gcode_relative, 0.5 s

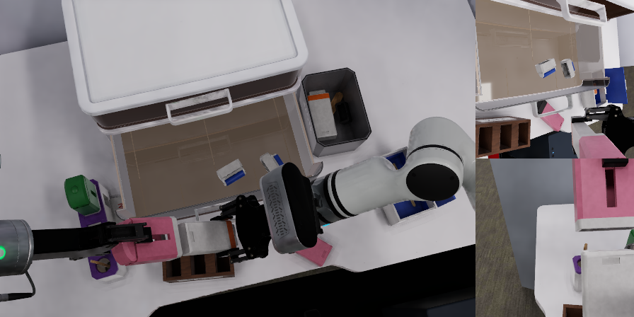R 258 25 229, 1 71 -70, 100 -1 0, 44. L 263 139 342, -1 -71 -70, -1 -70 71, 33. Camera 159 27 978, 27 -6 -96, -21 -98 0

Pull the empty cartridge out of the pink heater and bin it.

T1 G91 G1 X0.1 Y-12.5 Z10.9 A0.0 B0.0 C0.0 S0.0
T2 G91 G1 X0.2 Y0.7 Z4.3 A0.0 B0.0 C0.0 S0.5
